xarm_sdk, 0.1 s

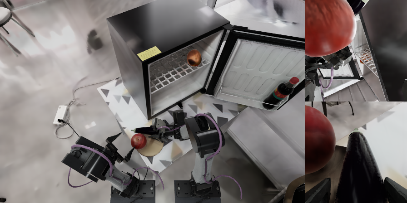R 282 65 45, 12 90 -42, 99 -13 -1, 57. L 197 184 129, 77 -63 -15, 64 70 32, 89. Camera -94 37 962, 53 2 -85, 0 -100 -2
right.set_servo_cartesian([281.7, 65.1, 44.9, -178.8, -65.0, 81.3])
right.set_gripper_position(541)
left.set_servo_cartesian([197.4, 184.0, 128.7, 115.2, 69.3, 74.5])
left.set_gripper_position(847)

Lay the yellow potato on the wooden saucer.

right.set_servo_cartesian([271.2, 41.3, 60.0, -176.2, -64.9, 74.1])
right.set_gripper_position(552)
left.set_servo_cartesian([197.4, 183.9, 128.8, 115.1, 69.2, 74.5])
left.set_gripper_position(850)
